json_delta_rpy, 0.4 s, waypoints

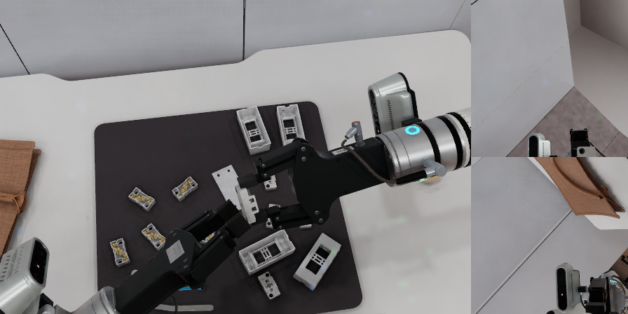R 292 -13 299, -16 98 -10, -68 -18 -71, 36. L 273 16 297, 47 -85 24, -69 -18 70, 32. Camera 92 34 789, 45 -6 -89, -13 -99 0

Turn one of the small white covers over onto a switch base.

{"right": {"position": {"x": -0.1, "y": 0.0, "z": 0.0}, "grip": 0.00}, "left": {"position": {"x": 5.9, "y": -9.9, "z": 3.8}, "rotation": {"roll": 0.1, "pitch": 0.1, "yaw": 0.0}, "grip": 0.53}}
